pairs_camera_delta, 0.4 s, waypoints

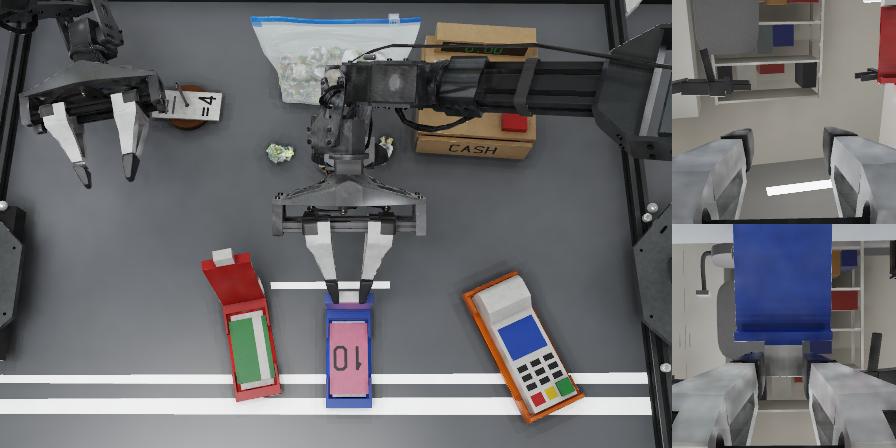R 13 71 689, 1 99 17, 100 0 -1, 20. L -253 -55 743, 19 97 -12, 98 -18 6, 39. Camera 826, -1 -28 -96

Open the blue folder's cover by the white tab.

R: position x=+0 y=-17 z=+8 rotation rx=-9.3 ry=+0.5 rz=+0.6 grip=-20 | L: position x=+1 y=+0 z=-1 rotation rx=+0.4 ry=+0.3 rz=+0.0 grip=+1
